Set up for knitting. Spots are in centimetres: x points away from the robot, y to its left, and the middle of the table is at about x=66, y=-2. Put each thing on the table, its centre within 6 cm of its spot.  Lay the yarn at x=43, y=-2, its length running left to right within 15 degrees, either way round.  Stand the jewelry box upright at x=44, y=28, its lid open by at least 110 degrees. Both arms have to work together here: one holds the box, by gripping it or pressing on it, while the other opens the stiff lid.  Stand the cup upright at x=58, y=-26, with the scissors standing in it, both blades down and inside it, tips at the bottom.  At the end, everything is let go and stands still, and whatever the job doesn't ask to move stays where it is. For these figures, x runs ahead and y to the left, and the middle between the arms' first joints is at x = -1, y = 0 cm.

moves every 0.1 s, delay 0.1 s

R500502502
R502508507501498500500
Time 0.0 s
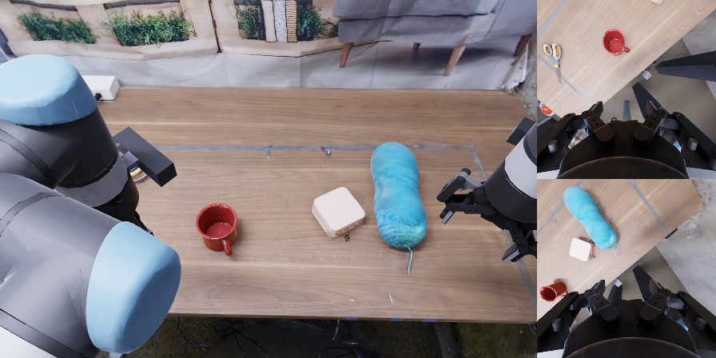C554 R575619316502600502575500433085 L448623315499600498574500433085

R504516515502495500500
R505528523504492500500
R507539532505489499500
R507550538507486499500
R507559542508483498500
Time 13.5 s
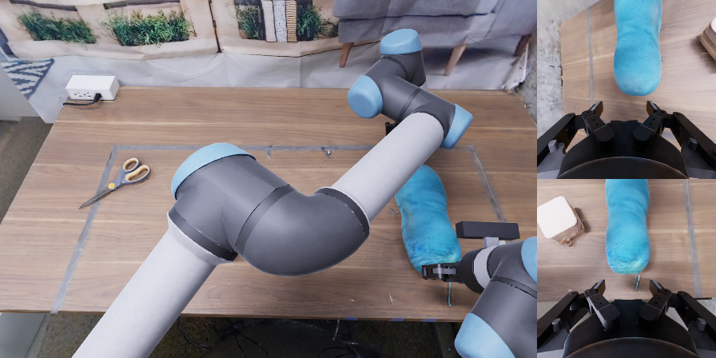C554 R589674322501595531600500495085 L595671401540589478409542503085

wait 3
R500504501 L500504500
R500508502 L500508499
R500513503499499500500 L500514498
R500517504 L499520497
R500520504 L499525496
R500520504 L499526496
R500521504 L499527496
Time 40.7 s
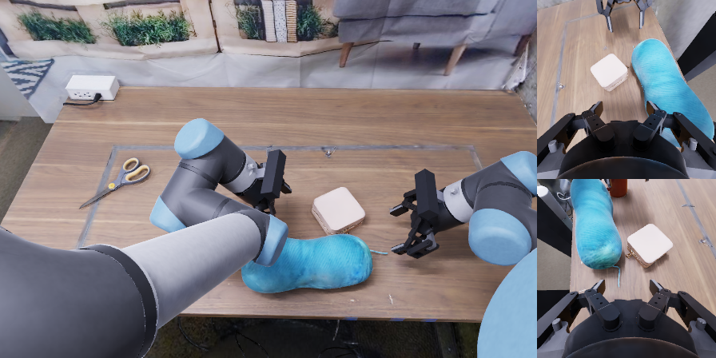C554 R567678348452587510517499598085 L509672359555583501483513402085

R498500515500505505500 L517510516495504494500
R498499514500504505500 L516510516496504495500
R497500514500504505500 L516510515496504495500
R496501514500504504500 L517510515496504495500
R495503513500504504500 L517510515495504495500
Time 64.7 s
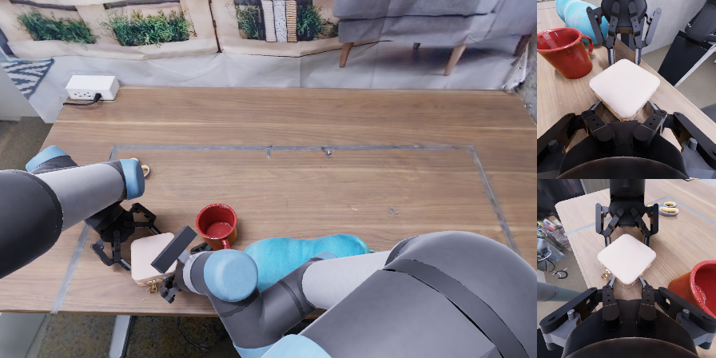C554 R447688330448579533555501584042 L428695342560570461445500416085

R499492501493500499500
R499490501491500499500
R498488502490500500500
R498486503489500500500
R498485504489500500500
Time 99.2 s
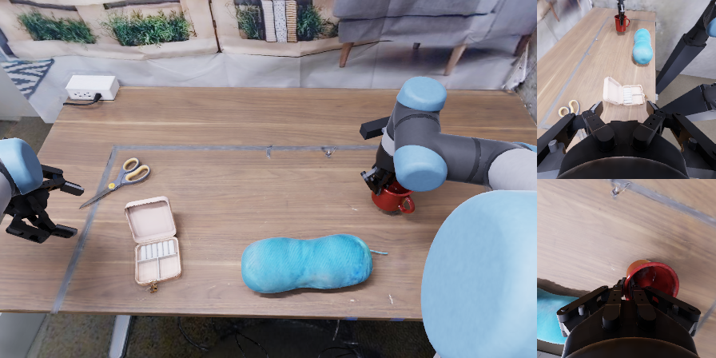C554 R565676375500600500594500533008 L408648343566574511516500401085

R503502498
R502502498
R502502498
R502502498
R502502498
R501502499
R501502499
hold
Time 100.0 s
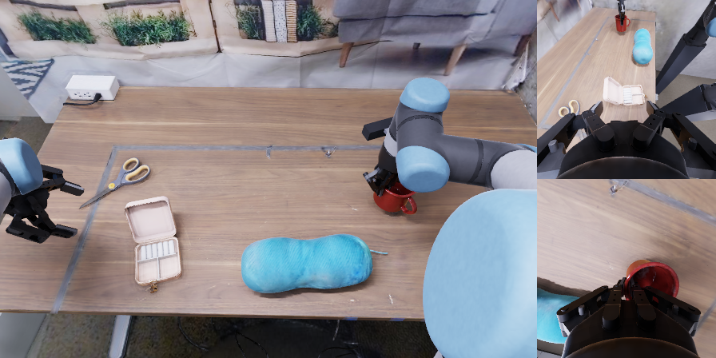C554 R566677375500600500594500533008 L408648343566574511516500401085

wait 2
R500506500
R499512500
R499513500
R499515500
R499515500
R499513500
R499512500
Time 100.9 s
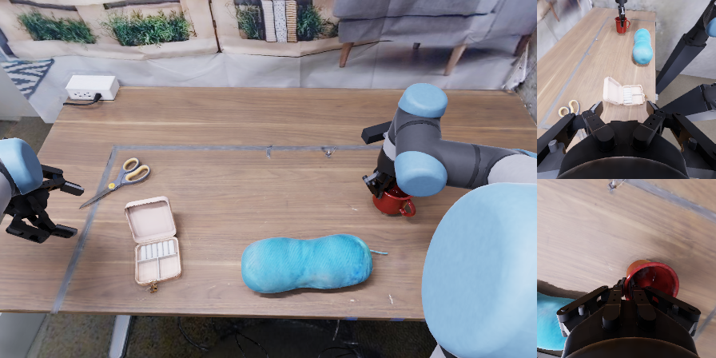C554 R566680375500600501594500533008 L408648343566574511516500401085

R499509499499500500527
R499507499499500500527
R499505499499500500527
R499504499500500500527
R499503500500500500515
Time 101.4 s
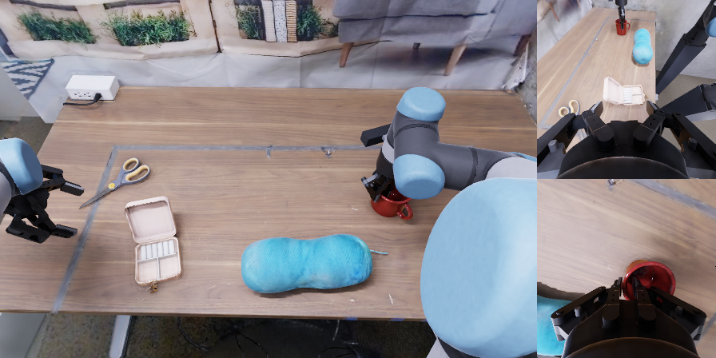C554 R566682375500600500594500533020 L408648343566574511516500401085

R499503500
R499502500
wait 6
R500495500
R500490500
R500477500500500500508
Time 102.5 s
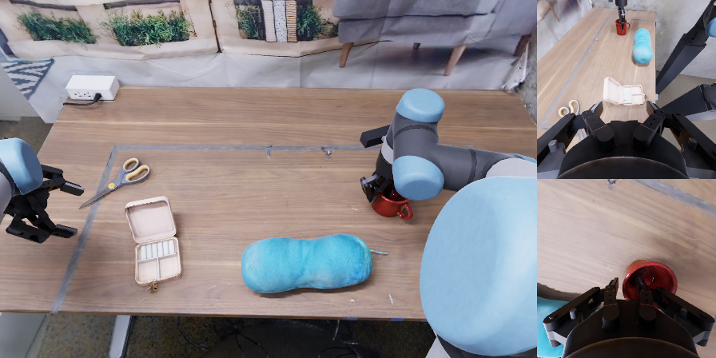C554 R566683375500600500594500533035 L408648343566574511516500401085

R500464500500500500508
R500455501500500500522
R500450501500500500522
R500449502501500500530
R500448502501500499529
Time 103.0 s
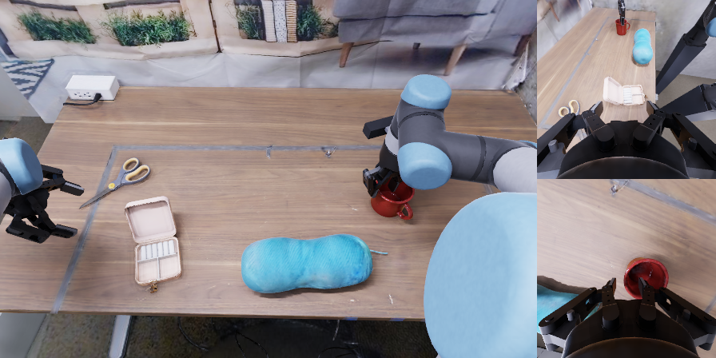C554 R566674374500600499594501533050 L408648343566574511516500401085

R500451502501500499528
R500454502501500499527
R512450500501502500513
R524445499501505500512
R537437498501507500500
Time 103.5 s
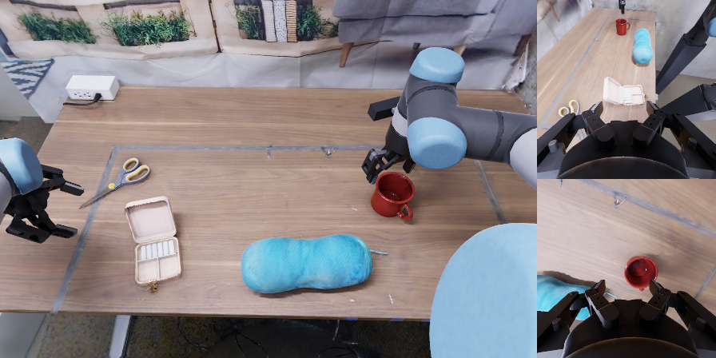C554 R566660375500600499595500533084 L408648343566574511516500401085

R546430498501509500500
R552425497501510500500
R541440498501508500500
R543439497501508500500
R544437497501509500500
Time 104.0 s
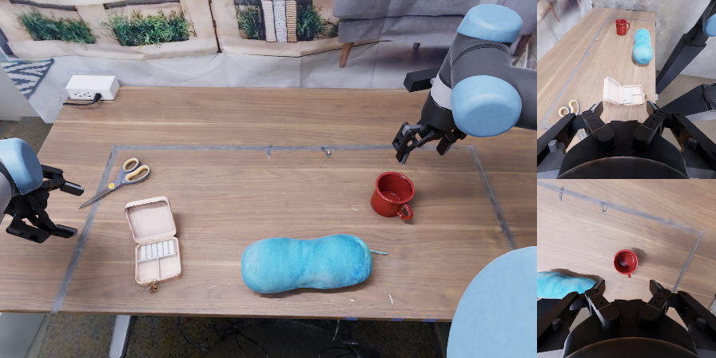C554 R578642374500600499597501524085 L408648343566574511516500401085

R549432496501510500500
R553427496501510500500
R542441496501508499500
R543440496501508499500
R541442496501508499500
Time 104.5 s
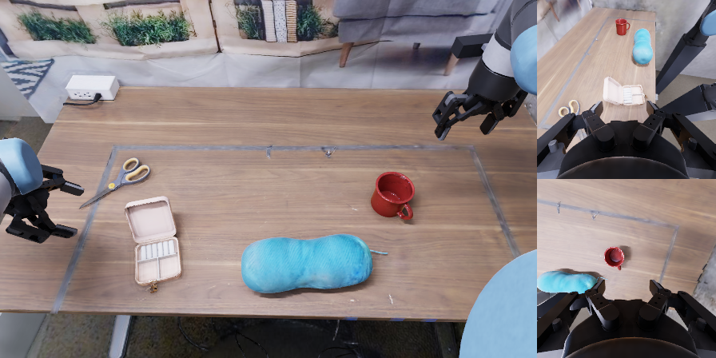C554 R592624373499600499599501515085 L408648343566574511516500401085

R542441496501508500500
R533453496501507500500
R523467497501505500500
R514480498
R508489499
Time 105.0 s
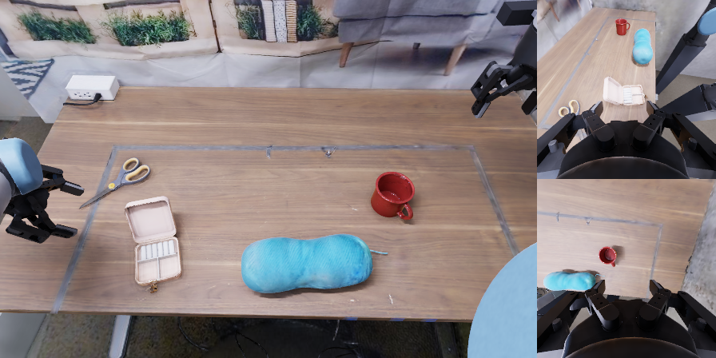C554 R602610372500600500600500508085 L408648343566574511516500401085

R504493499
R503495500
R502496500
R501497500
R501498500
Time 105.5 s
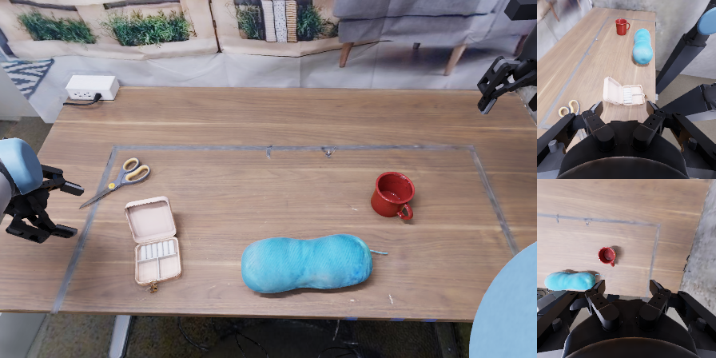C554 R603609372500600500600500507085 L408648343566574511516500401085

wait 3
L499502502499499501500
L496508506495498503500
L493516514489497508500
L488526523482496513500
L484535534476493520500
L480542544472491526500
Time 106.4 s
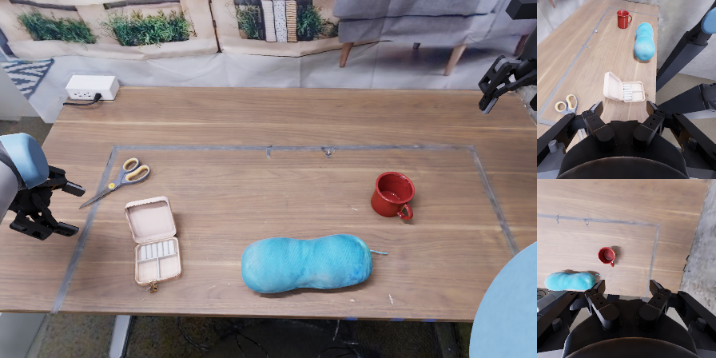C554 R603608372500600500600500507085 L407651346561579506519493402085

L476547553471488533500
L474549562471485538500
L473549570474483543500
L475546576478482546500
L478542579483482547500
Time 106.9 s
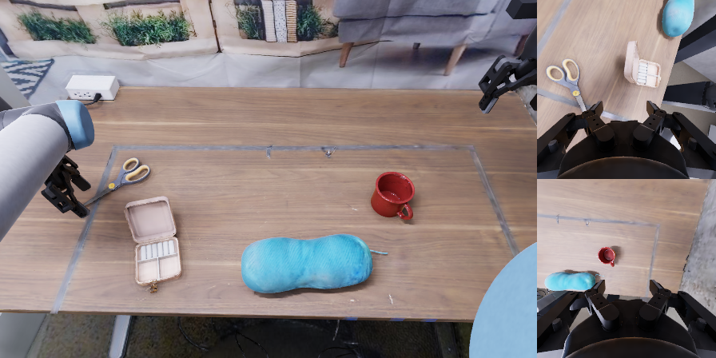C554 R603608372500600500600500507085 L400664359536592487534474410085

L482536580489482546500
L487530577494484544500
L491523571498486539500
L495517561501488532500
L498511546502492524500
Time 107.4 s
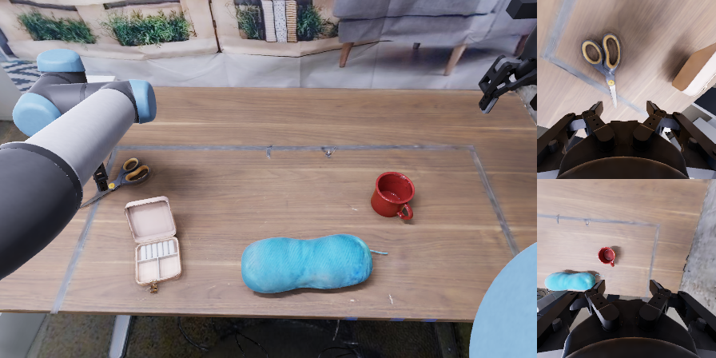C554 R603608372500600500600500507085 L394676384490597476562487422085

L500507531502495515500
L501504518501497509500
L501502510501498505500
L501501505
L501500503
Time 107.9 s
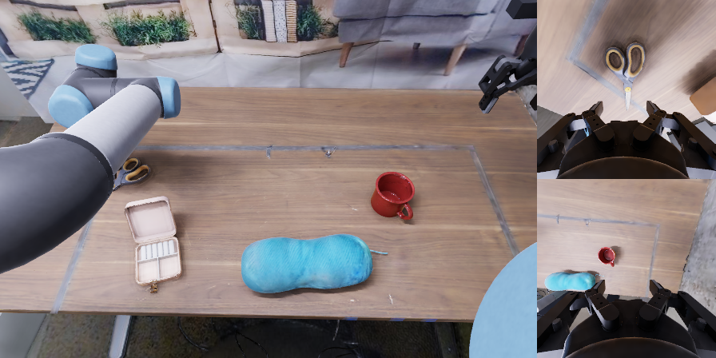C554 R603608372500600500600500507085 L394679393476594476567499426085

L501500502
L501499502
L501500502
L501500502
L501500502
L501500502
L501499502
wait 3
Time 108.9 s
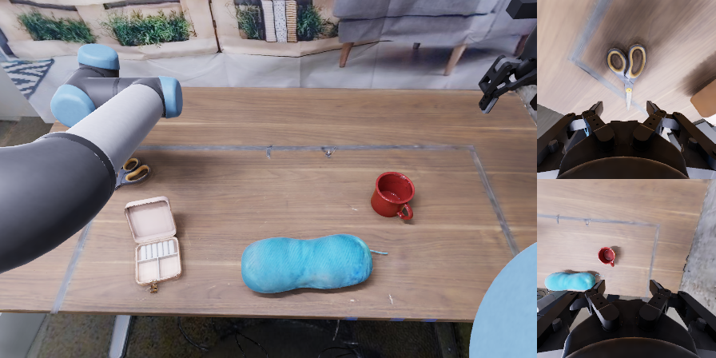C554 R603608372500600500600500507085 L394679394475594477568500426085

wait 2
L501502499
L501504499
L502509498500500500484
L503513497500500500484
L505518496499500500471
L505522495499500500471
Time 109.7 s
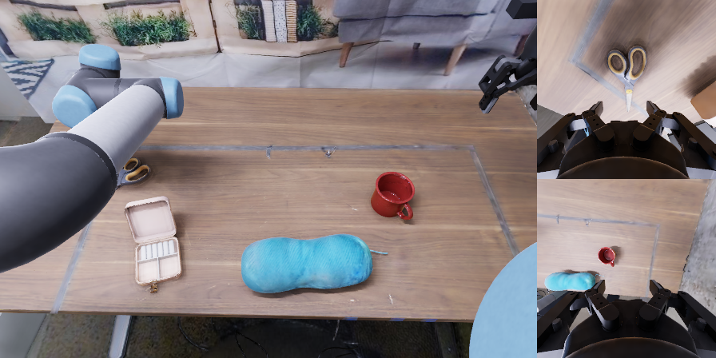C554 R603608372500600500600500507085 L394679394475594477568500426080

L505525494499500500473
L505527494499500499480
L504526494499500499488
L503526495499500499492
L502527495
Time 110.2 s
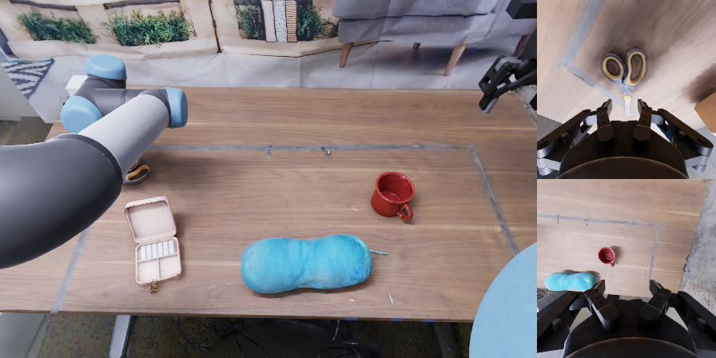C554 R603608372500600500600500507085 L396685394475594477568500426050

L501525495
L501522496
L501519496
L501514496499500500460
L501510496499500500460
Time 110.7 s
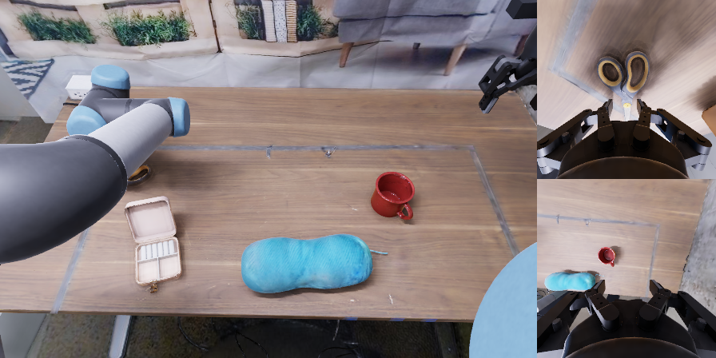C554 R603608372500600500600500507085 L396691394475594477568500426048

L500507495499500500460
L500505495
L500504495499500500462
L500504495499500500475
L500504495499500500475
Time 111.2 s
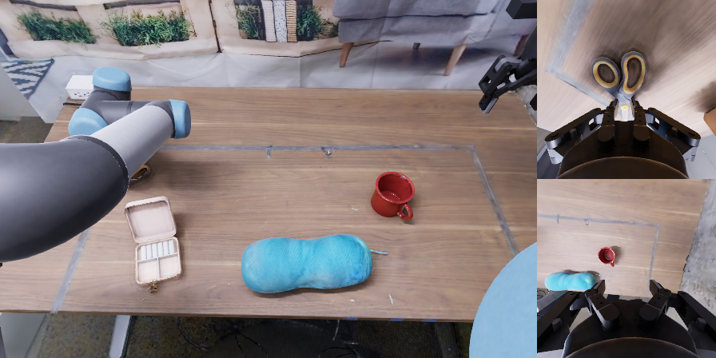C554 R603608372500600500600500507085 L396692394475594477568500426026

L500504495499500500475
L500504495
L500504495
L500504495
L500504495
L500501495
L500498495
L500489495
L500481495
L500466496
L500454498
L500446499
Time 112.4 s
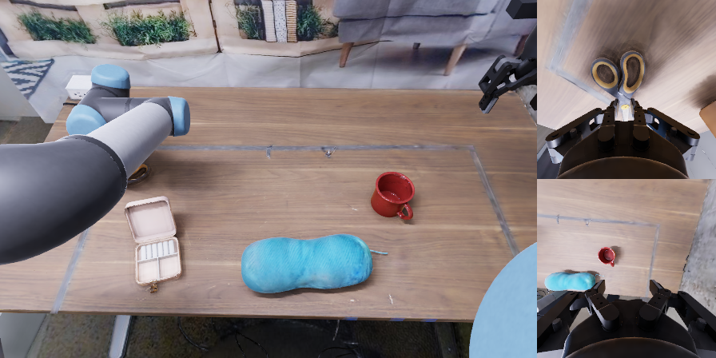C554 R603608372500600500600500507085 L396689392475594476568499426024

L500442500
L500454500
L500467500
L500479501
L500487501
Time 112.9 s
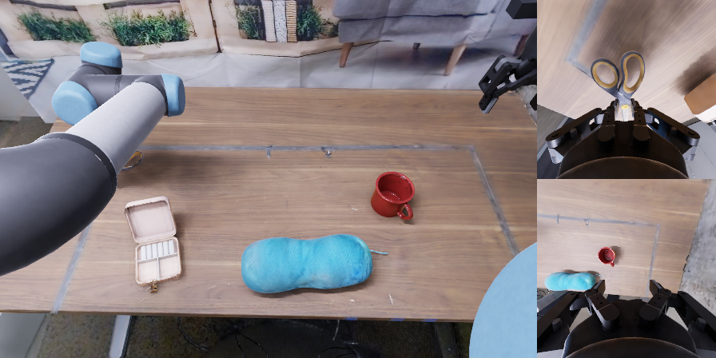C554 R603608372500600500600500507085 L396677392475594475568499426024

L500492501
L500496501
L500498500
hold
hold
